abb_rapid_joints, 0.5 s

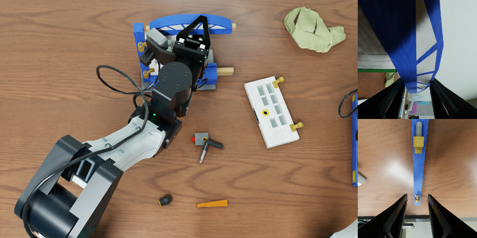R joints -26 117 84 -67 3 -18, 295 -411 66, -17 3 -98, -15 -99 0, 38. L joints -35 107 56 51 -15 -90, 472 -9 248, 95 -31 0, -1 -1 100, 43. Camera 34 36 901, 34 0 -94, 0 -100 0
T_ROB_R: MoveAbsJ [-26.2,116.6,83.7,-66.7,3.1,-18.4], vmax, fine, tool0;
T_ROB_R: g_MoveTo 38.0;
T_ROB_L: MoveAbsJ [-34.7,107.2,56.4,51.3,-15.2,-90.0], vmax, fine, tool0;
T_ROB_L: g_MoveTo 43.0;

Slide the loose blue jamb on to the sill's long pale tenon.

T_ROB_R: g_MoveTo 37.6;
T_ROB_L: MoveAbsJ [-34.9,106.8,56.3,51.0,-16.0,-90.4], vmax, fine, tool0;
T_ROB_L: g_MoveTo 0.0;
